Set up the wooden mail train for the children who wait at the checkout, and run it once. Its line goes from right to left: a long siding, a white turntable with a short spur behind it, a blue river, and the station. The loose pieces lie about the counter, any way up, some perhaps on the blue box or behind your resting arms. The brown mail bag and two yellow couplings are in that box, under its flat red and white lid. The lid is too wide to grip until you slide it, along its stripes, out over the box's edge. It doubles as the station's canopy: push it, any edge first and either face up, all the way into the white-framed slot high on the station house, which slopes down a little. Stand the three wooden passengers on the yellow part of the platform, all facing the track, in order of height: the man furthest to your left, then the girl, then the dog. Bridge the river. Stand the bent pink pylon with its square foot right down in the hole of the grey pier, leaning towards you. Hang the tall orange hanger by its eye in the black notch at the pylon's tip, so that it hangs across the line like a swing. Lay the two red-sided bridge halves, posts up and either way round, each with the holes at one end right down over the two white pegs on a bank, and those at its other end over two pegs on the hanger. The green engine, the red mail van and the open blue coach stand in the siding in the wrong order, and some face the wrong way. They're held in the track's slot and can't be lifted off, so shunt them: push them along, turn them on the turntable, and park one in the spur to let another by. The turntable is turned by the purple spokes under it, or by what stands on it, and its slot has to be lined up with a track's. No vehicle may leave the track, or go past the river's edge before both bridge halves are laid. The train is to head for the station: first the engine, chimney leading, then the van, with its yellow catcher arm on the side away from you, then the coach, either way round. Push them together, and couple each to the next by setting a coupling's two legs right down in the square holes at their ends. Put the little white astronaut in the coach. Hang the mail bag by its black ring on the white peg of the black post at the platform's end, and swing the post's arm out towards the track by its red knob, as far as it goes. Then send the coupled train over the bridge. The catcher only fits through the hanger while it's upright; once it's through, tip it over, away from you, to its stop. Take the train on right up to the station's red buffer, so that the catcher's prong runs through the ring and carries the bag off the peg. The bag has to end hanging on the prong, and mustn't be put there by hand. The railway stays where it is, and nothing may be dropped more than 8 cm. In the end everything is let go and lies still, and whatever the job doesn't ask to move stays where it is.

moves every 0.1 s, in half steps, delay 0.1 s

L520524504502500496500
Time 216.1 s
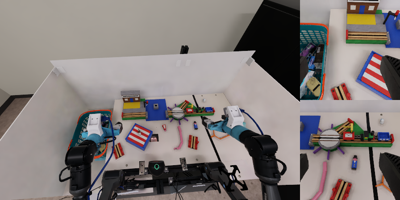C551 R584638327493564577600499510094 L443641319499566575600497504094

L538546507502498494500
L541554511505494492500
L539552519503490490493
L543552519501490490493
L545552518497492490500
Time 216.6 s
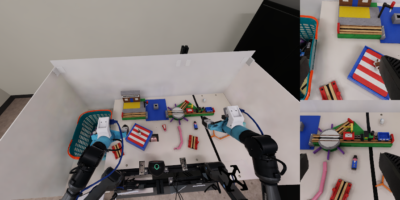C551 R584638327493564577600499510094 L450651319502568574600493504090

L551558518491490493500
L553564518484488497500
L553562516484488499500
L551564514484486501494
L551568512482484503494
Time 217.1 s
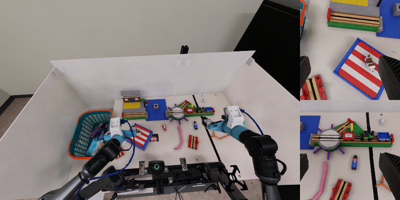C551 R584638327493564577600499510094 L462665322499575566599491513086

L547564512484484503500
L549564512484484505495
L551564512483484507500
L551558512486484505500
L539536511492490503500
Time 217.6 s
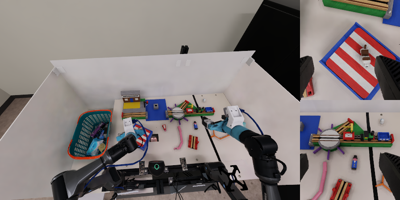C551 R584638327493564577600499510094 L470680324486583553597500526079

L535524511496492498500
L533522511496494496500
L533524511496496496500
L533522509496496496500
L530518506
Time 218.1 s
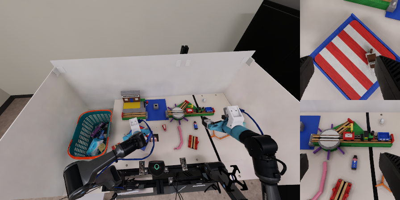C551 R584638327493564577600499510094 L475685325483585549595502530079

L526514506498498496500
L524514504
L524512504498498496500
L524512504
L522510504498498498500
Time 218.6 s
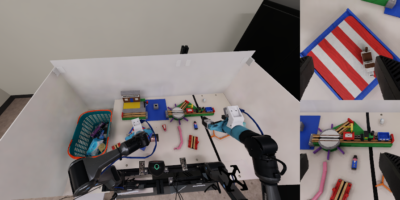C551 R584638327493564577600499510094 L477689326482586547595502532079

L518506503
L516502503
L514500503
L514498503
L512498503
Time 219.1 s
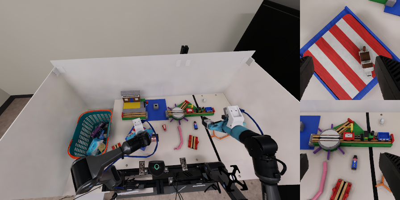C551 R584638327493564577600499510094 L478689326482586547594502533079

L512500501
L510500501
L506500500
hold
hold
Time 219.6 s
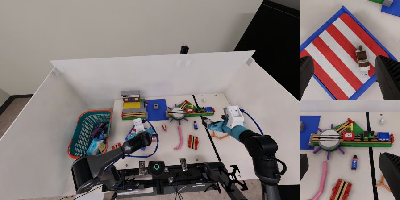C551 R584638327493564577600499510094 L480689326483587547595501533079

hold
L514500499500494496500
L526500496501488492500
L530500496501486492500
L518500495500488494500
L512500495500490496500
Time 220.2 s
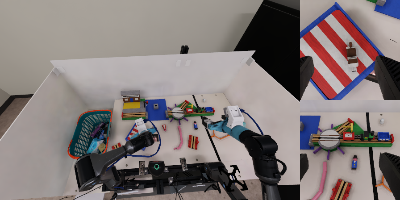C551 R584638327493564577600499510094 L485689326485587547593496537079

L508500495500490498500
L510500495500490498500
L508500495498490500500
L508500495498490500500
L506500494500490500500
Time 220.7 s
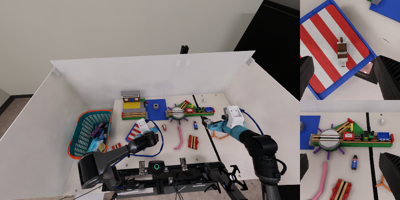C551 R584638327493564577600499510094 L489689326486587547590492542079

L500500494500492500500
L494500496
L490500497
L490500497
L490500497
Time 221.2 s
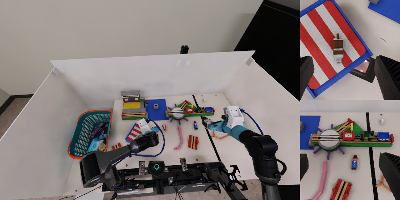C551 R584638327493564577600499510094 L490689325486587547589490545079

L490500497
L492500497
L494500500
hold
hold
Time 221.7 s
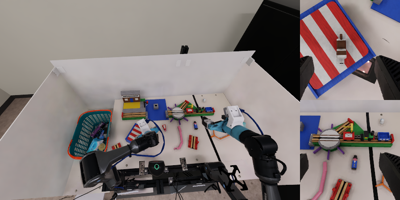C551 R584638327493564577600499510094 L489689325484587546589492546079

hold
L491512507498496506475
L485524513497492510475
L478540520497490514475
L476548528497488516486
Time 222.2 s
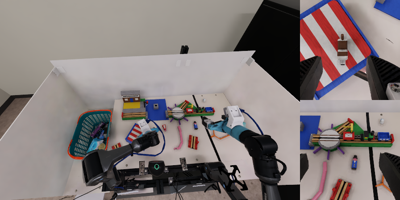C551 R584638327493564577600499510094 L488692326480587544588496547053

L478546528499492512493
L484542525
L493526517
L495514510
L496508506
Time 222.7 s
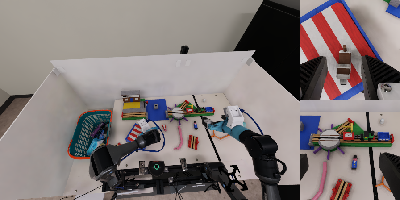C551 R584638327493564577600499510094 L485699330473587542586502552043

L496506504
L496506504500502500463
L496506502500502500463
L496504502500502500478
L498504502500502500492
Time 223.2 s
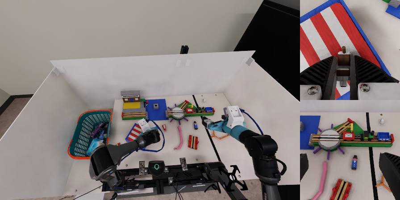C551 R584638327493564577600499510094 L485700330473586542586502551015

L498502500500500500492
L498502500500500500492
L498484498
L500466498
L500450498
L502436498
L504450498
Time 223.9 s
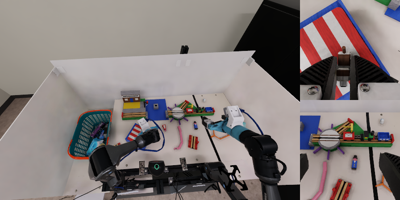C551 R584638327493564577600499510094 L485695330473586543586502550015

L504468496
L504480496
L504482496
L504486496
L502490498
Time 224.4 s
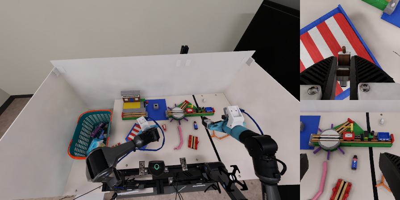C551 R584638327493564577600499510094 L485692330475586543586500550015

L502494498
L500496498
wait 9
L490500527500506502490
L481502557500512502490
L480504577502516500490
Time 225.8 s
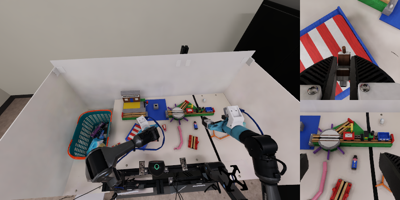C551 R584638327493564577600499510094 L484691332474587543587501550015

L491506590504520496490
L500508598506524494490
L502506596506526494490
L502506598506528496490
L500506598506526496490
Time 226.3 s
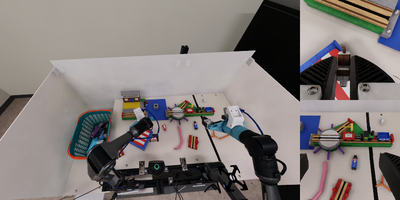C551 R584638327493564577600499510094 L477691349477586545592503540015

L502508596504526494490
L500508596506526494490
L500506598506526494490
L500504596506524494490
L500504598506524494490
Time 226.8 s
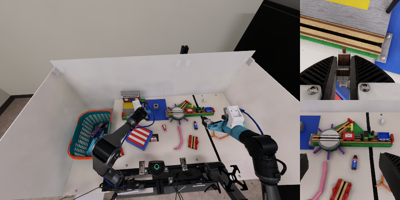C551 R584638327493564577600499510094 L473693366484587547596503527015

L500502600508524495490
L500502600508524495490
L498504600510524495490
L498504600510524495490
L499504594510522495490
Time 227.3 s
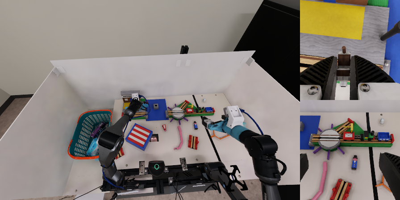C551 R584638327493564577600499510094 L470694382491587548599502514015

L502500574510516495490
L503508560510512495490
L508512555510508495490
L508514553510506495490
L508512549510506495490
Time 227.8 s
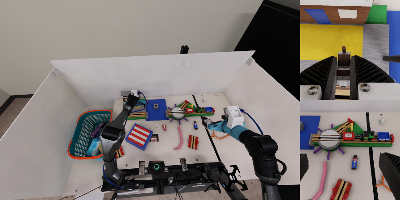C551 R584638327493564577600499510094 L468697391495587548600502507015

L507508545510506495490
L507506543510504495490
L507504541510504497490
L507504541512504497490
L507504539510504495490
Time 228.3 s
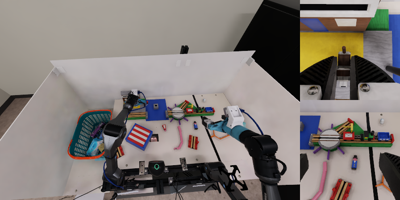C551 R584638327493564577600499510094 L468700395497588548600501504015

L505502535510502495490
L508498531510502495490
L508496527510502497490
L506494527512502497490
L508494525512502497490
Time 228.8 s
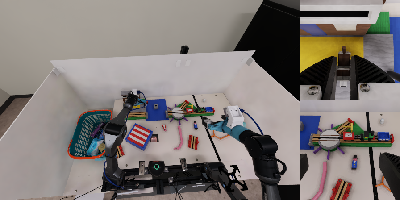C551 R584638327493564577600499510094 L467701397497588548600501504015

L506494523510502497490
L505496518508500497490
L503500510
L502500506
hold
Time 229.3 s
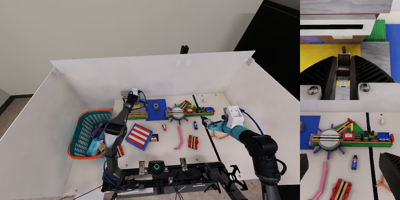C551 R584638327493564577600499510094 L468701400499585552600499503015

hold
hold
hold
L502506496500498500490
L506510494502496500490
L506510494
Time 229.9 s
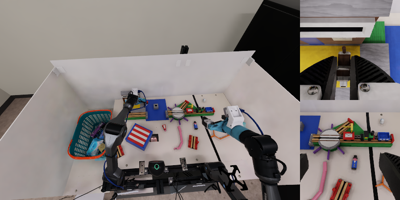C551 R584638327493564577600499510094 L468701400499585553600499504015

L508504497
L508504499
L508508499
L506512498
L506516496
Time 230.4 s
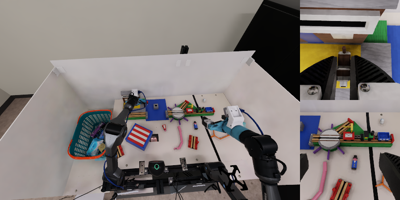C551 R584638327493564577600499510094 L468703400498584554600499506015

L506520496
L506518496
L506512496
L506510496
L506512494
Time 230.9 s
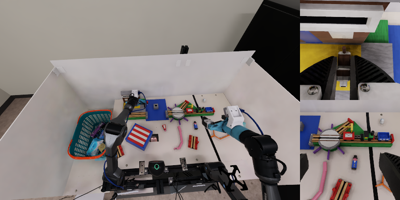C551 R584638327493564577600499510094 L468704400498584554600498506015

L506512494
L506512494
L504510494
L504510494
L504510494
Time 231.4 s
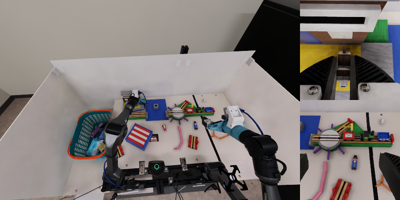C551 R584638327493564577600499510094 L469704400498584555600500505015

L504510494
L504508496
L502508496
L502508496
L502508496
L502506496
L502506496
L502506496
L502506496
L502506496
L502506496
L502506498
L502504498
L502504498
L500506498
L500504498
L500504498
L500504498
L500504498
L500504498
L500504498
L500504498498500500514
L500504498498500500513
L500502498500500502509
L496486506
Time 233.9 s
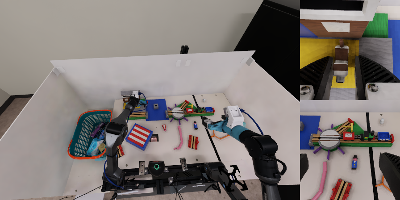C551 R584638327493564577600499510094 L470707399499585552600498507026

L493486508506502504500
L493486509506504504500
L494472500506504504500
L495458492506504506500
L496434478506504504500
